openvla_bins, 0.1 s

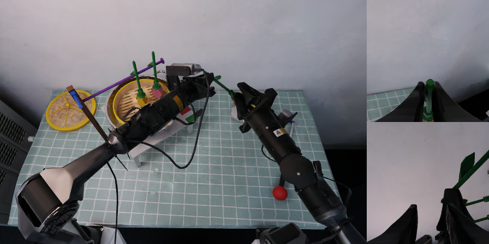R 147 -76 553, -40 -77 49, -20 60 78, 27. L 72 -128 619, 68 -56 47, 66 20 -72, 7. Camera 849, 0 -50 -87

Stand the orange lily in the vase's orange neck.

135 135 132 127 131 133 68 133 130 129 127 137 127 0
